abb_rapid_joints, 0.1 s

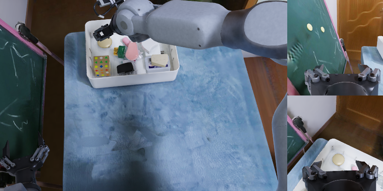R joints -138 -66 80 66 135 -25 19, 759 -152 175, 60 8 -80, 18 -98 3, 89. L joints 77 -74 -30 -115 -14 25 -1, 535 219 132, 94 -13 -30, -14 -99 0, 90. Camera 127 22 1016, 39 -19 -90, -44 -90 0
T_ROB_R: MoveAbsJ [-137.9,-66.2,79.7,66.3,135.3,-24.8,18.8], vmax, fine, tool0;
T_ROB_R: g_MoveTo 89.1;
T_ROB_L: MoveAbsJ [76.8,-74.1,-29.5,-115.1,-14.5,25.4,-1.3], vmax, fine, tool0;
T_ROB_L: g_MoveTo 89.8;

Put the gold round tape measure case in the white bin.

Stop;
